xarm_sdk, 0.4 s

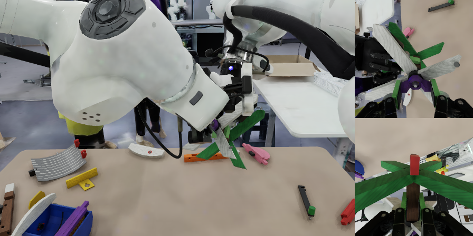R 456 -110 266, -61 26 -75, -48 -88 9, 21. L 407 -78 315, 61 -39 -69, -75 0 -66, 50. Camera -90 -28 567, 90 3 -44, 3 -100 -2
right.set_servo_cartesian([456.4, -110.4, 266.2, 173.5, 40.8, -32.8])
right.set_gripper_position(201)
left.set_servo_cartesian([406.6, -77.7, 315.2, -136.2, -16.9, -105.5])
left.set_gripper_position(487)

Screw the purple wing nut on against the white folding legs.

right.set_servo_cartesian([456.7, -110.1, 266.1, 173.5, 40.8, -32.9])
right.set_gripper_position(0)
left.set_servo_cartesian([406.9, -79.6, 313.1, -133.8, -5.0, -118.0])
left.set_gripper_position(89)
